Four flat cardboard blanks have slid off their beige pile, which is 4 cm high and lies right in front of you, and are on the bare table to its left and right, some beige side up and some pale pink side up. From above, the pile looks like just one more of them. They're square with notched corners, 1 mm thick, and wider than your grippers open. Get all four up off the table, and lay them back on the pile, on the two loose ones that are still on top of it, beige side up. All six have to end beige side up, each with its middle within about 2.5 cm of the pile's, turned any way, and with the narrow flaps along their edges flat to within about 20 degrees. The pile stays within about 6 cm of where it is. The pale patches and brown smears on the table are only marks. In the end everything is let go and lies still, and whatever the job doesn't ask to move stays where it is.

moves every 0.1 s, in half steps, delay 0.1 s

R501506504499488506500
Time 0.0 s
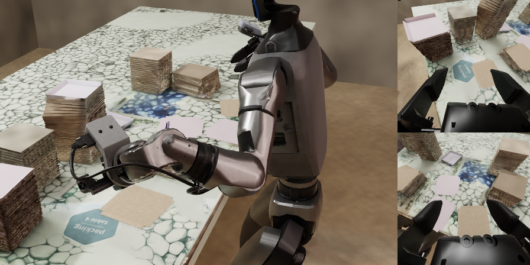C529 R520626575419558493495505600082e576621550 L451621434453559566575487565082e514614419

R503510509498476510500
R504522515497456520487
R505528519498442526487
R505540519493434531480e508464528
R502542514491430533486
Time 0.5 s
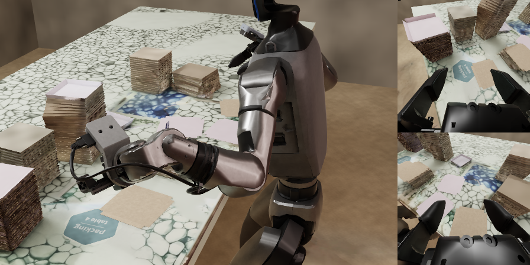C529 R519632579419547466464506593064e575620551 L451621434453559566575487565082e514614419

R496546512491448529478
R494550511494468525484
R488554500498486516478
R481554495502496510485
R470554485503508507479
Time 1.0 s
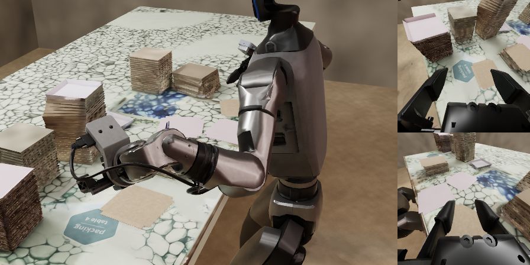C529 R515645579424533444441503581027e572613559 L451621434453559566575487565082e514614419

R466556483506514503485e499516492
R468542483506514503486e507506491
R472526484505514505493
R479506491503510507500
R488496496
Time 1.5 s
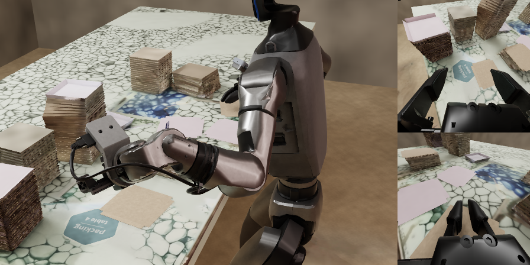C529 R511654576419534452449501586010e572616558 L451621434453559566575487565082e514614419

R494494501
R496494501
R496494501
R496494501
R498494502
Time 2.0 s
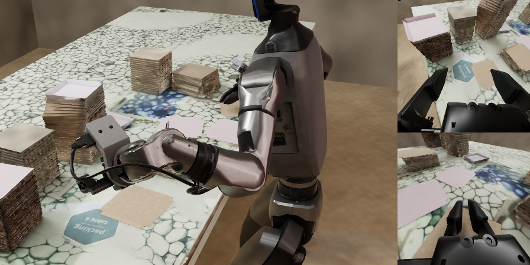C529 R510654576419534452449500586010e572616557 L451621434453559566575487565082e514614419

R500496502
R500496502
R500498502
R500498502
hold
R496500510503512492500
R493502519506524487500
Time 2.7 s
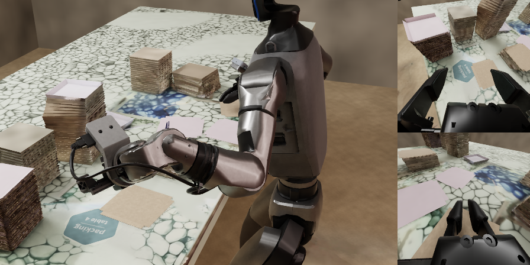C529 R510653577418535454451499587010e573614558 L451621434453559566575487565082e514614419

R486502528508542475500
R478504537511554469500
R475506541510560463500
R475508543506562464500
R483528534501550470500
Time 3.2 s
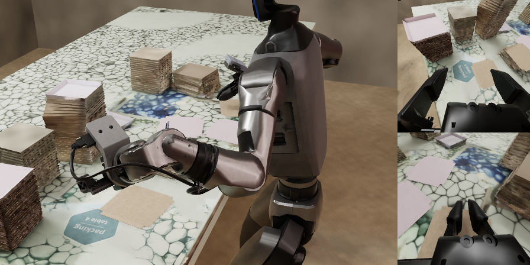C529 R508654586419559493491499600010e577608558 L451621434453559566575487565082e514614419

R493548521497536477500
R500554510498520488500
R508552503497510493500e491534491
R520536499499504496500
R531522497
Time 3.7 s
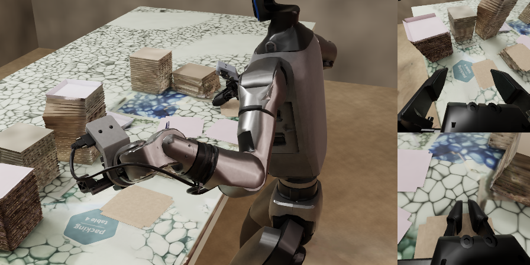C529 R507660587421561502503500600010e576609558 L451621434453559566575487565082e514614419

R560520489499500492500
R577518484497502491500
R584516481497502491500
R584516481497500491500
R567516484497500491500
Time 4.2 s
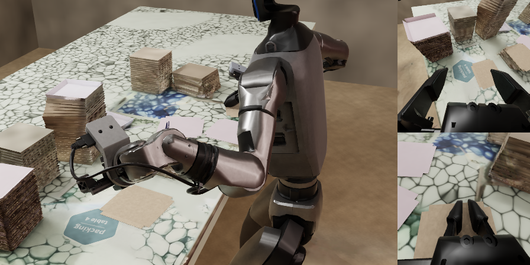C529 R520660584421561503502499600010e583606553 L451621434453559566575487565082e514614419

R555518486497502491500
R536490491497502491500
R528464492497502491500
R526452490515504496500
R519442485535506509500e540480439
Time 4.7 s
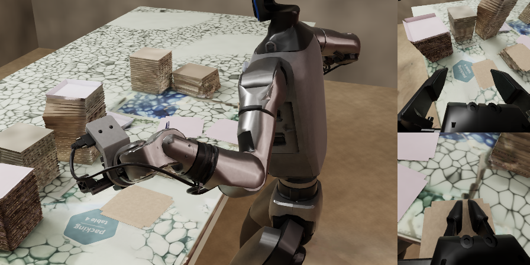C529 R528656582425566504503498600010e588602547 L451621434453559566575487565082e514614419

R527458482553504510505e543492418
R533470481562502504505
R536480475569496497507
R541488470570494493505
R548492467577486490507
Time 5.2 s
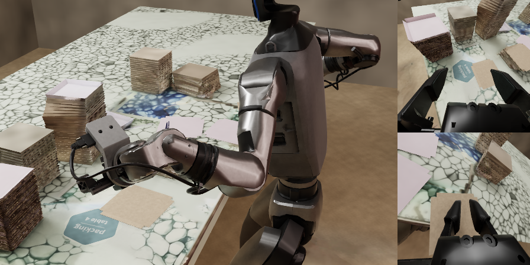C529 R537648579424555535508455589018e595599532 L451621434453559566575487565082e514614419

R556494466579478486506
R569500462584466483509
R577506461586456481507e494516450
R583512460584450483510
R589514463579450484507
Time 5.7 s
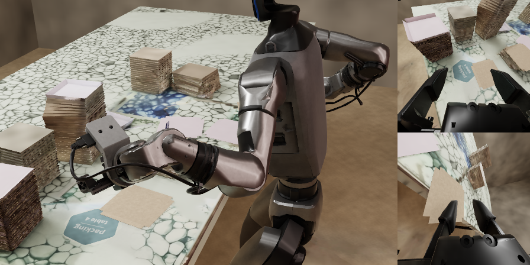C529 R549643574418532547489409541031e595600520 L451621434453559566575487565082e514614419

R576518467559460485506
R563518473540472488500
R539510484519486493500
R524508490507496493500
R513506494
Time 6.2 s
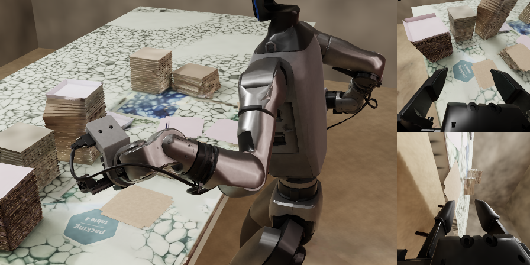C529 R558644569410523537479403508037e594605521 L451621434453559566575487565082e514614419

R511506496
R511504496
R511504496
R509504495
R505504497
R503502496
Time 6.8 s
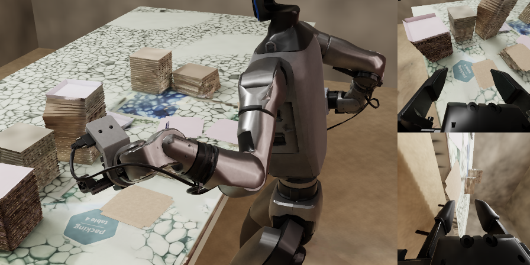C529 R559644569411524539478403509037e595604521 L451621434453559566575487565082e514614419

hold
hold
hold
hold
R499518504503494507500
R499534506506490513500
